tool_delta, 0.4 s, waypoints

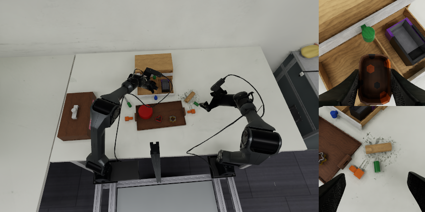R 246 819 498, -46 75 48, 72 0 69, 89. L -68 884 645, 26 84 47, 87 1 -49, 44. Camera 954, -1 87 49, 100 1 0

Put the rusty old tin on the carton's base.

R500500500500500500501 L480590467469499548489
